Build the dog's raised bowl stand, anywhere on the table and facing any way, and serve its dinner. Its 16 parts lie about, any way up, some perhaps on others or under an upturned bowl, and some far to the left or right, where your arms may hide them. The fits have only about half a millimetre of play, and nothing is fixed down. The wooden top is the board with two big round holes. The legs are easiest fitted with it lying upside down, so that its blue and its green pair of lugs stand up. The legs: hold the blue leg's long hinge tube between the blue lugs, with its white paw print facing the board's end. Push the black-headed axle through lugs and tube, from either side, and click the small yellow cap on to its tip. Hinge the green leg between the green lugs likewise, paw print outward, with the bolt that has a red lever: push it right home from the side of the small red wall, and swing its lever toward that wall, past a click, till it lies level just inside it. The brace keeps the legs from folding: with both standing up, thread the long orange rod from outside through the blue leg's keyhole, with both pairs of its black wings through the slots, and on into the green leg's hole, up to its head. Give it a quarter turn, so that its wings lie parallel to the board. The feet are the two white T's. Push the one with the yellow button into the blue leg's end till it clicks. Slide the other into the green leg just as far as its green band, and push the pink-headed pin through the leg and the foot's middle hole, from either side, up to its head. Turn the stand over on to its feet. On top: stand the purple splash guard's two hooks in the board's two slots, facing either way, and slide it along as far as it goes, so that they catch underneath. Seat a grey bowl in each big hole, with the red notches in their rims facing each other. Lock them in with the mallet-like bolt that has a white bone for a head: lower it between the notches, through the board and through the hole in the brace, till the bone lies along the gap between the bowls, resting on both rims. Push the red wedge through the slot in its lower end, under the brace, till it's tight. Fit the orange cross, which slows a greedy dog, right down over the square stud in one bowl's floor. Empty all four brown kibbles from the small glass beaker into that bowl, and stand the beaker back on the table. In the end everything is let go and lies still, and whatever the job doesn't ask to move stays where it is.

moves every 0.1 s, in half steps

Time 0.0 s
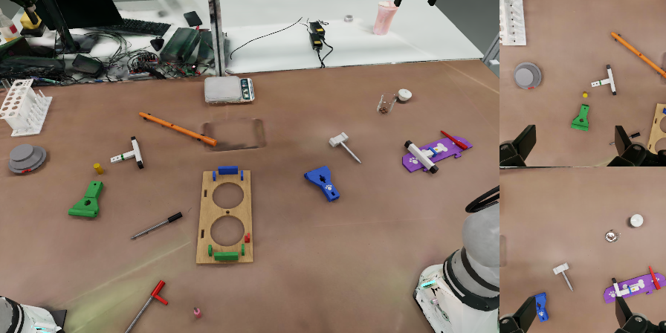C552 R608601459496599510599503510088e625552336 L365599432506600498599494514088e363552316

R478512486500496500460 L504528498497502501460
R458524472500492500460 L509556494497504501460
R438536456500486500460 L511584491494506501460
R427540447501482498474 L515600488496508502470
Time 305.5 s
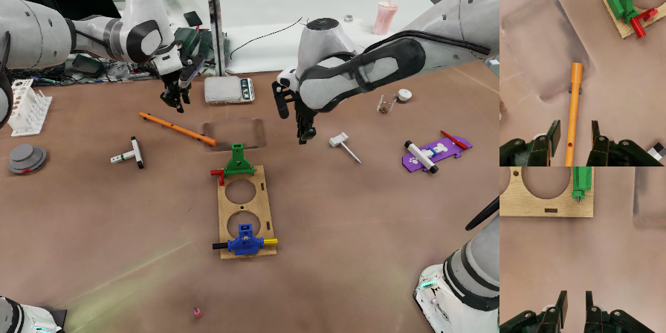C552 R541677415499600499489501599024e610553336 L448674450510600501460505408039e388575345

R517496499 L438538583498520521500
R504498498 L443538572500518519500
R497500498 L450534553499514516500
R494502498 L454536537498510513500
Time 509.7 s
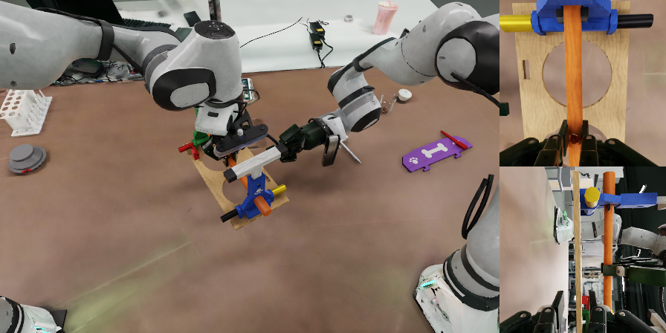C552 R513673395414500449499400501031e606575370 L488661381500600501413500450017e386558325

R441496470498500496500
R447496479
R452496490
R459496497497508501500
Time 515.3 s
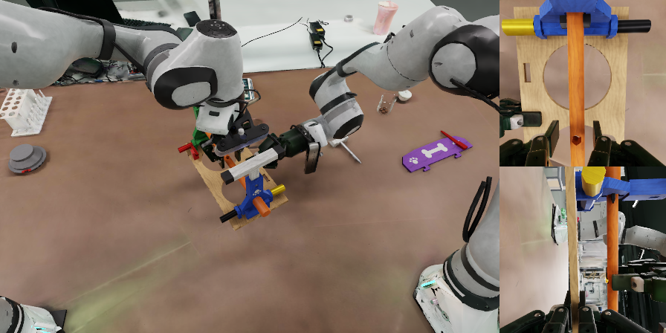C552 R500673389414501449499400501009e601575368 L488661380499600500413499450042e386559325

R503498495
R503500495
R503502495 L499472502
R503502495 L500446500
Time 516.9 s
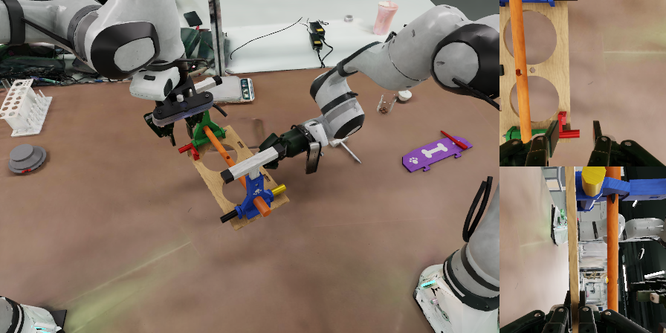C552 R500673388414501449498400502009e601575367 L458643383498600499413498450042e379548298

L392488493
L393490494
L396490494
R501502503504500493491 L396492494
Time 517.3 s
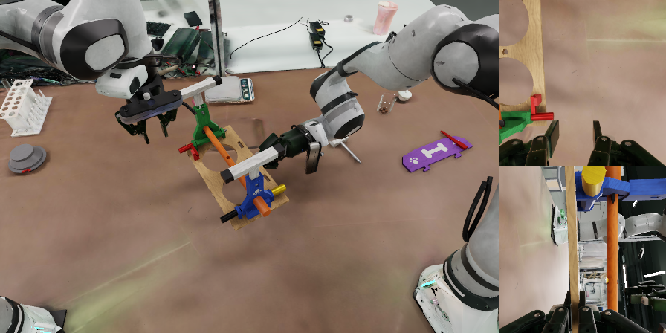C552 R500673388414501449498400502009e601574367 L443642384497600500414498450042e377548288

R501500503508500488491 L397494492503502495500
R499500502511500483491 L400494491502502494500
R498492499517498478491 L401494490502502494500
R499486494520498473491 L404494489502502494500
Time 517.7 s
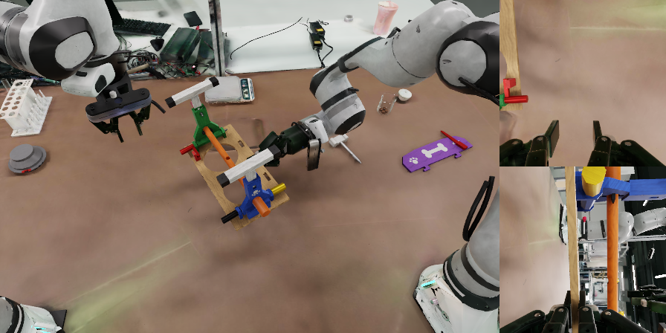C552 R501673390414509449491400497009e602572364 L427642386497600500414498450042e375548281

R498482492523498469491 L407494489502502494500
R498476492525498469491 L408494487502502494500e498508438
R500472493527498470491 L409494485502502494500e499510440
R502470494526498472491 L408494487502502494500
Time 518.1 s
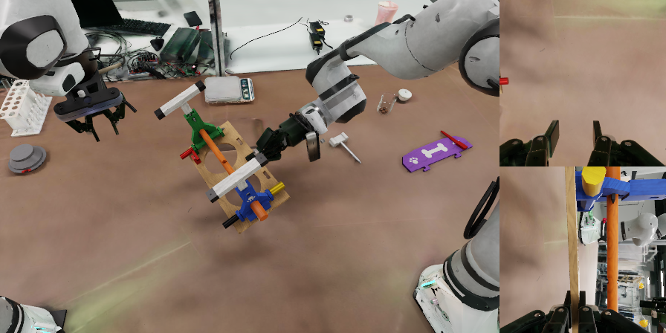C552 R500671389417526450478403487009e603565356 L414642386498600500414498450042e374548276

R502468497528498473491 L405494488
R503466499528498475491 L402494488502502494500
R502464501528498475491 L405494488
R501462503530498477491 L404494489
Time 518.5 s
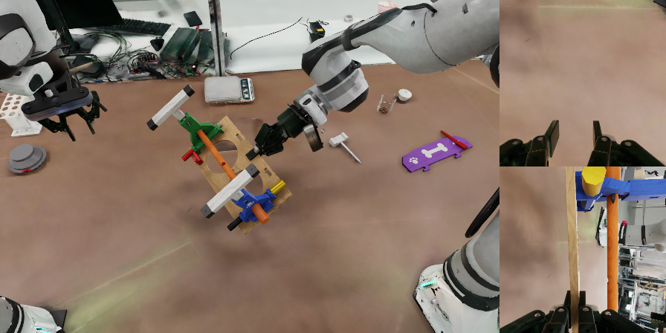C552 R501666388424545453464411473009e605558345 L398642387499600500414499449042e373549272

R499462504532496478491 L404494489
R498460506532494480491 L401494490
R497458508535492480491 L404494489
R496458509535490480491 L413494490
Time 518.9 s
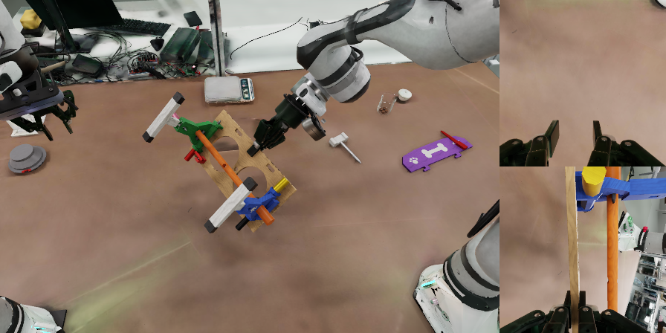C552 R502662388431558457457419460009e608555338 L386642387500600500414500449042e373549270

R493462510532492485491 L433494489e486504481
R491460511534488484491 L457494489e485502483
R490460512539486485491 L480494487
R490460515543480483491 L496496488
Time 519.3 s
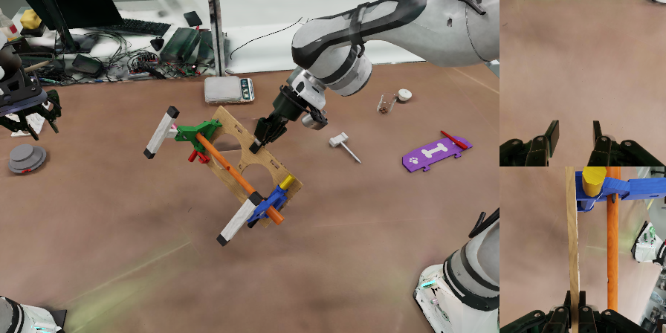C552 R504658388443573463453434442009e610552332 L377642388500600500414500449042e371549270

R485456516544478484491 L502496487
R480460516533484490491 L501496488
R476462518532480492491 L499496487
R476464522533476493491 L498494489
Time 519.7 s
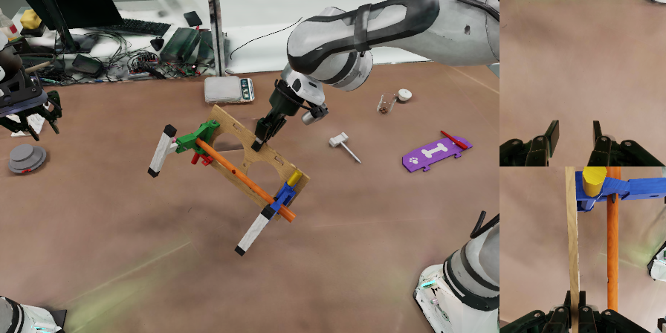C552 R506655387454583470455449427009e612551327 L378642387500600500414500450042e370549269

R475470524527480496491 L497496491e485502490
R470470523528478497491 L497496493e483500493
R471468522532472495491
R473468523535464494491
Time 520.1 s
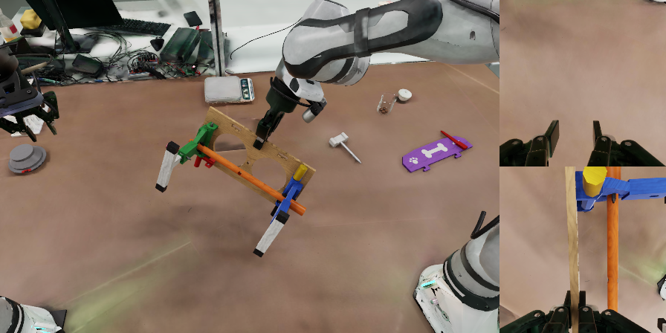C552 R507654388463589476462461416009e612551326 L377641386501600501413501451042e369549267

R471466522537458495491
R470468521534454499491
R472470520532450499491
R473472518523462501491
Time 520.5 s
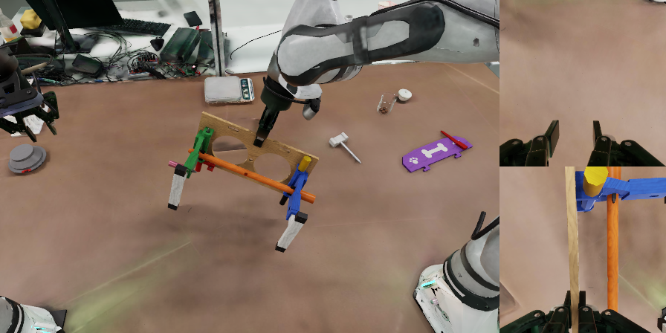C552 R507653389471594483478476405009e612551326 L377641386500600501413501451042e368549267

R473476516515474503491
R472476513508484506491
R472478513506488506491 L502502504
R472478513506490506491 L502502504
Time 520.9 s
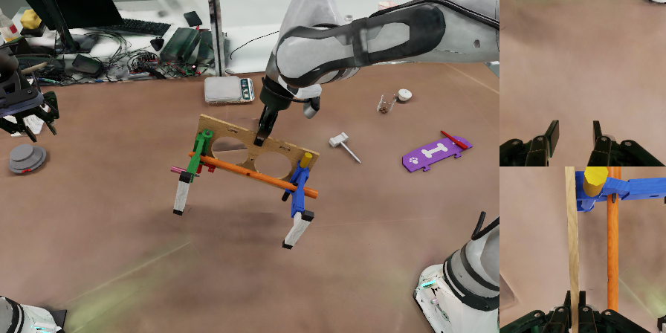C552 R507652390472595484483479404009e612551326 L377641386500600501413501450042e368549267

R472478513504490505491
R475482512504492505491
R480490508503494502491
R487500508
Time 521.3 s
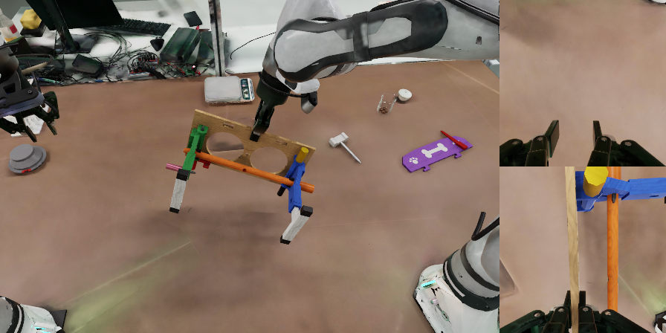C552 R504649390471594486488481403009e611551326 L377641386500600501413501450042e368549267

R494508506
R498510506
R498508506
R499504504 L501498503
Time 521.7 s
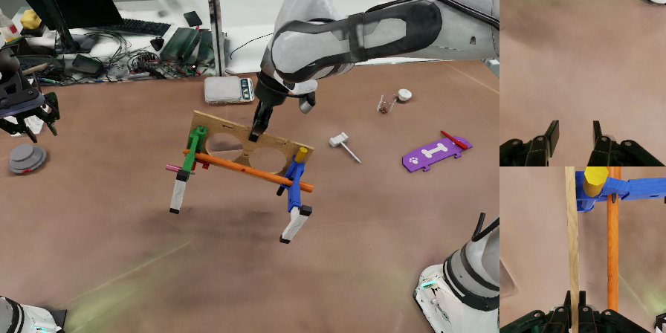C552 R503650391471595485488481403009e611551327 L377642386500600500413500450042e368549268

L501496503
R501496498 L502496504
R502496497 L501496503
R502496497 L501498503
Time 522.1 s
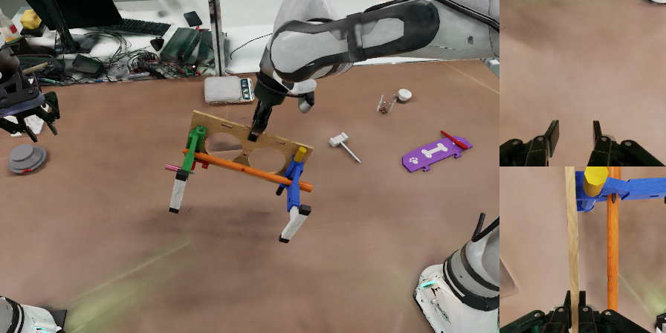C552 R503650391471595485488481403009e610551327 L377641386500600501413500450042e368549268

R502498497
R506496499506486499491
R507494500512472496491
R506492502517460497491
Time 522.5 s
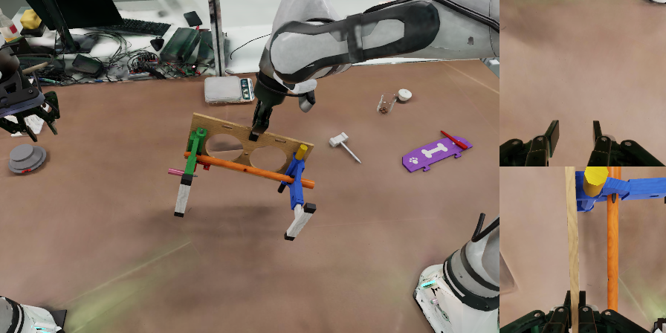C552 R503650392473595486496485401009e610551327 L377641386500600501413501450042e368549268

R504492501518454498491
R503492499517450499491
R504492501517448499491
R504490501516448501491
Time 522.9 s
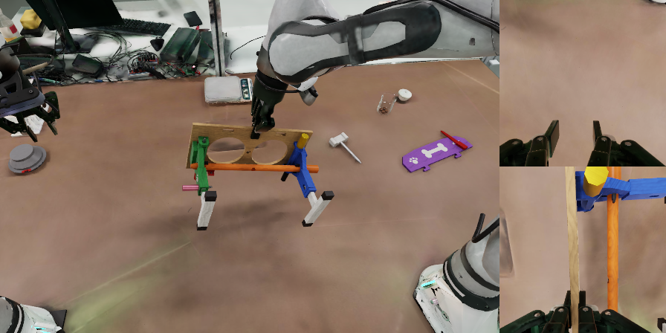C552 R504649392477597489521494402009e610551327 L377641386500600501413500450042e368549268

R504488501515448503491 Le488498504
R503484499514448504491 Le486498503
R503482499514448504491
R506476499513448506491
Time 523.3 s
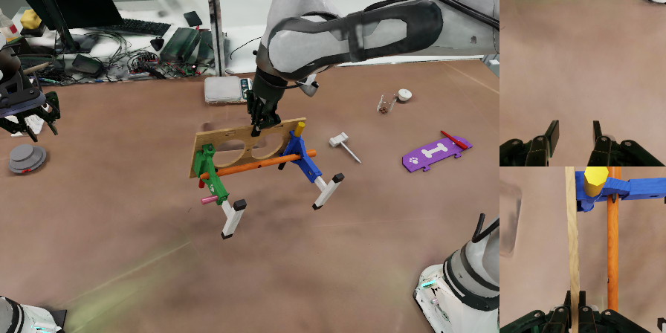C552 R504647393477597490546502411009e610551327 L378641386500600501413500450042e367549268

R507472500513448509491
R510466499511448512491
R512462501512450515491
R511458498508452520491
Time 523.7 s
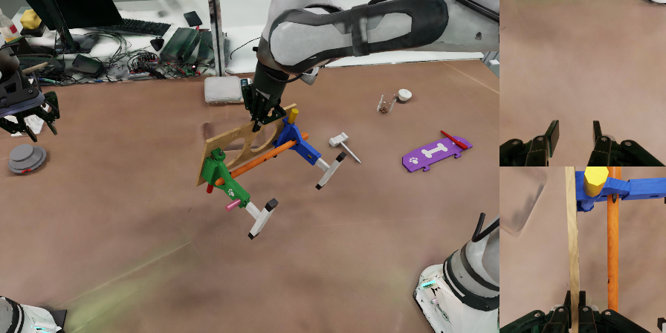C552 R504643394476597491568510428009e611551326 L377641386500600501413500450042e367549268

R509454494506452523491
R507456490507454526491
R507458490506454528491
R507462490506456530491
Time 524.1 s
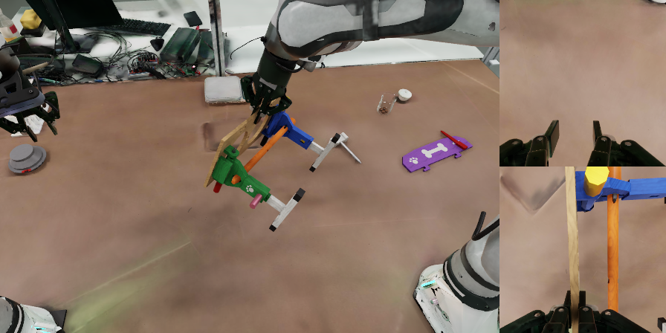C552 R504637395468594488583522448009e613550325 L377641386500600501413500450042e366549268

R509466489507458533491 Le488500504
R510472488507460536491 Le488500504
R513476487509462537491
R513482487511466541491
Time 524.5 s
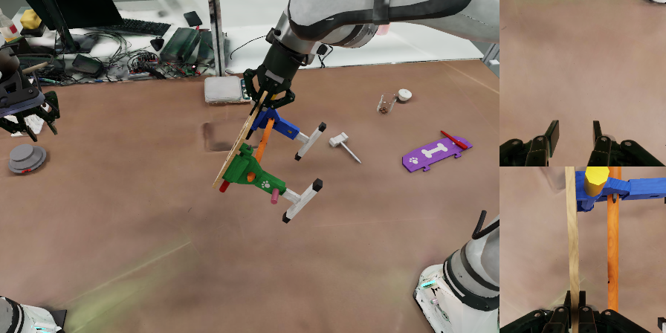C552 R504633395457589483588537469009e616550323 L377641386500600501413501450042e365549268

R512484489512470544491
R510490492512474547491
R511492495514476548491
R509498497516480549491
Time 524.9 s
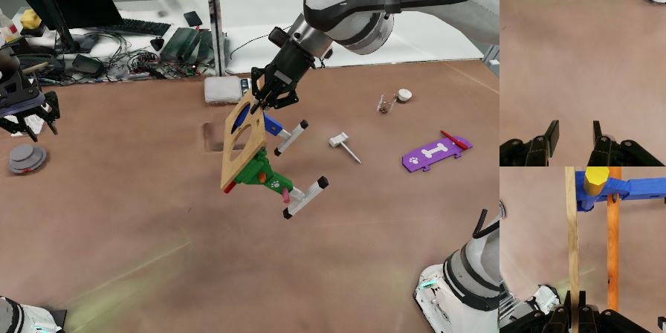C552 R504632394442579478581557488009e618549322 L377641386500600501413501450042e365549268

R510502499515484550491
R508516498514488552491
R511530498511490553491
R511552498510494554491
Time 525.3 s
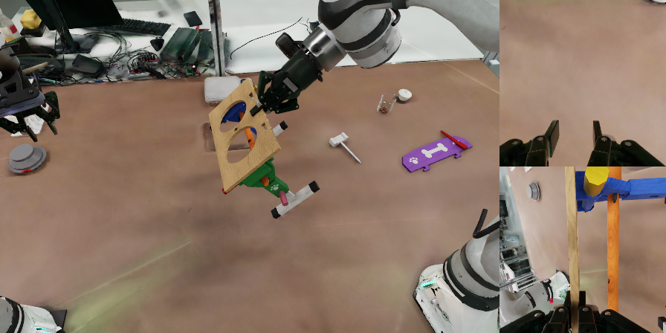C552 R504634394426563475565576501009e619549322 L377641386500600501413500450042e365549268

R510570499508496553491
R506588499504498553491
R503594502500500550491
R501576506498502539491
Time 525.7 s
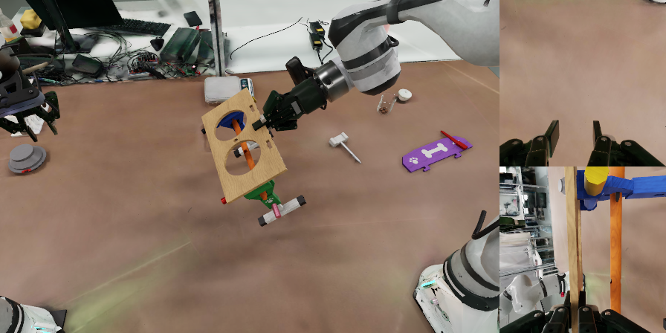C552 R505644393415545474545589507009e617550326 L377641386500600501413500450042e365549268

R501566510496504536491 Le489500502
R501552510494506534491 Le489500502
R500540507493506536491
R504532508495508530491
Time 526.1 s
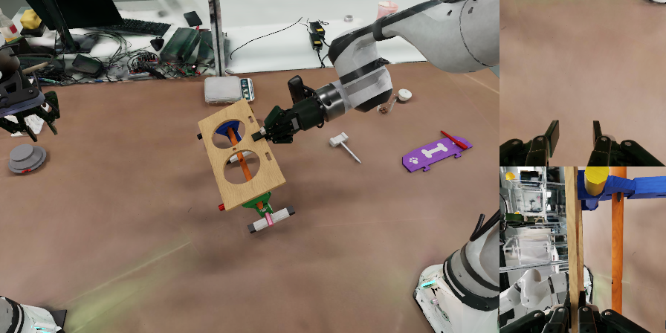C552 R504654393409530471529595507009e611554336 L377641386500600501413501450042e364549268

R506528509493508529491
R504522508491508528491
R506516506491508528491
R504516508492510526491
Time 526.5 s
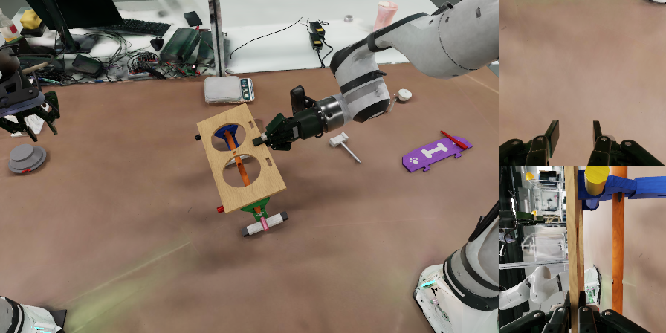C552 R505658393407520470519598506009e608556342 L377641386500600501413501450042e364549268

R503516509491510525491
R503512509491510521491
R503510509491508525491
R502508511490508529491
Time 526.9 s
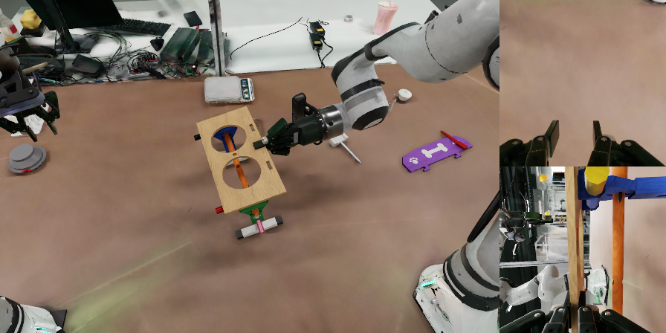C552 R505661392405510470509599504009e605559348 L377641386500600501413500450042e364549268

R501506513491508525491
R503506514491510518491
R500502514492510512491
R499494512494510508491
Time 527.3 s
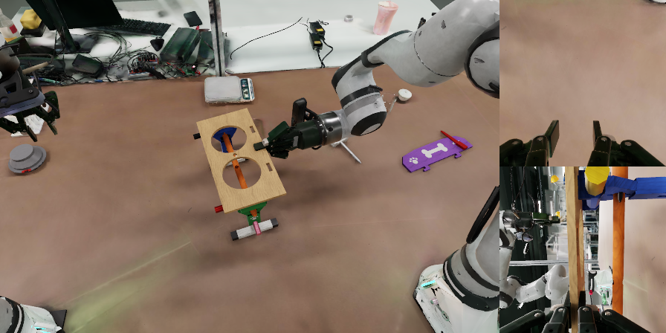C552 R505663393405504470503600502009e603562352 L377641386500600501413500450042e364549269

R502490508494508508491
R503490507493508507491
R503494502494508506491
R506500499495506504491
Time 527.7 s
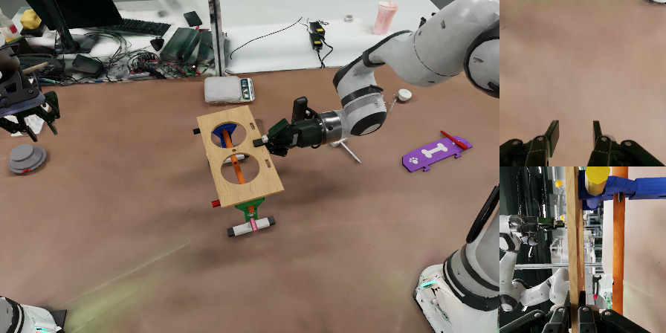C552 R505661395404501473501600500009e603563352 L377641386500600501413500450042e364549269

R504502493
R504502491
R502502494
hold
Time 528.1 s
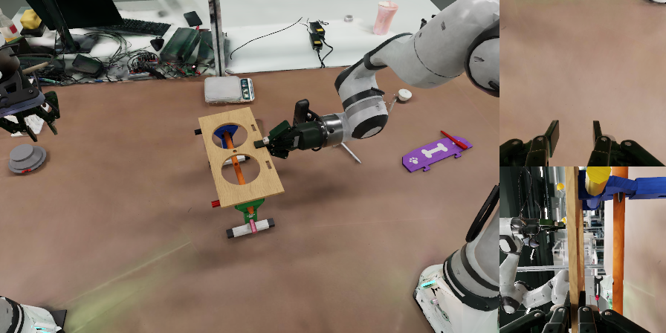C552 R505662394403500474500600499009e604563353 L377641386500600501413500450042e364549269

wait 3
R500504500501500503491
R500510500500500507491
R500512500502500508491
R502520501500500507491
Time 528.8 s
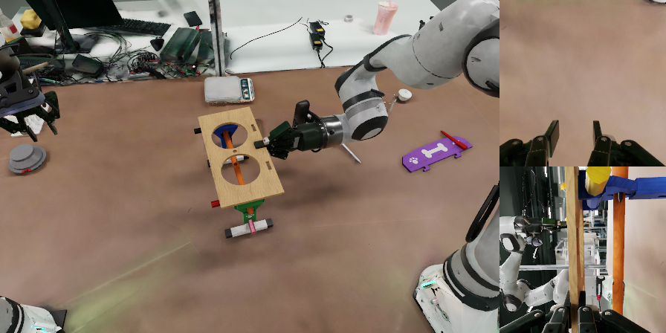C552 R505661394403497474497600500009e603563353 L377641386500600501413500450042e364549269

R501524503
R499522502
R496518502
R495514504
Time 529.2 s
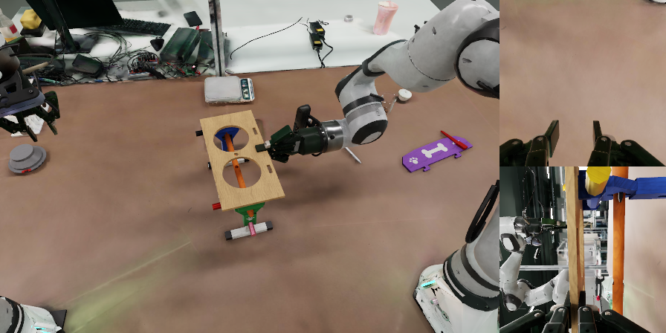C552 R506665393403496475496600500009e602565356 L377641386500600501413500450042e364549269

R494512506
R494508506
R494508506
R494508506
R494508506
R494508506
R494508506
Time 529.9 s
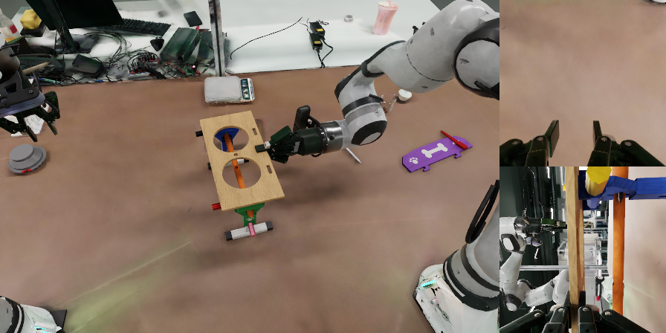C552 R506665393403495475495600499009e602566356 L377641386500600501413500450042e364549269

R495506504
R496506502
R498504499
R501504498
